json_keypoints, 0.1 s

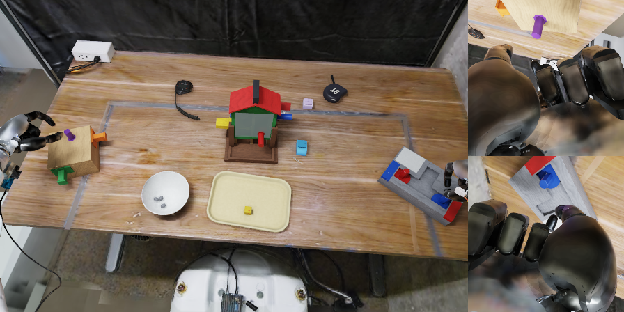R 421 -513 140, 14 7 -99, -89 45 -9, 4, tips 9 -151 236, 7 -161 236, 13 -139 144, 30 -147 140, 45 -146 122. L 542 537 167, 51 -45 -73, 68 73 4, 34, tips -41 137 239, -41 179 239, -17 145 149, 0 151 138, 18 158 128. Camera 38 19 900, 52 2 -86, 4 -100 0
{"right": {"points": [403.5, -521.6, 258.4, 431.5, -518.0, 141.2, 410.0, -507.2, 138.9], "thumb": [9.4, -150.7, 235.9], "index": [7.5, -161.2, 235.7], "middle": [12.8, -139.4, 143.8], "ring": [29.7, -146.8, 139.5], "little": [45.4, -145.9, 122.3]}, "left": {"points": [480.6, 590.2, 254.7, 560.8, 556.3, 167.9, 524.0, 517.1, 165.8], "thumb": [-41.1, 136.8, 239.0], "index": [-40.9, 179.3, 238.7], "middle": [-16.8, 145.1, 148.8], "ring": [-0.3, 151.4, 137.6], "little": [18.2, 157.9, 127.7]}}

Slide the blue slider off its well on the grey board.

{"right": {"points": [400.6, -558.6, 242.3, 429.0, -549.3, 125.5, 408.9, -536.7, 124.0], "little": [45.3, -146.0, 122.2]}, "left": {"points": [480.7, 590.1, 254.7, 561.7, 557.0, 167.9, 523.3, 516.2, 165.8], "thumb": [-41.0, 137.0, 239.0], "index": [-40.8, 179.2, 238.7], "little": [18.1, 158.0, 127.6]}}
